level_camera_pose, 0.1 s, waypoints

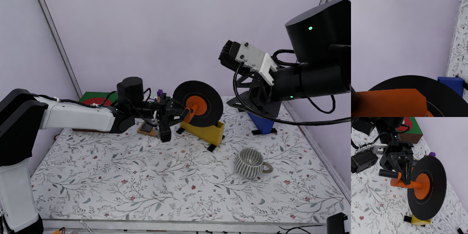R 128 249 364, -58 57 58, 41 -42 81, 50. L 34 391 468, 99 4 -10, -5 100 -6, 20. Camera 654, -1 65 76, 100 2 0
R532562341442557558541458581050 L508598367599504490495600494020

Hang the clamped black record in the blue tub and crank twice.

R526565341445552565517431570050 L507591365599500488499600498000
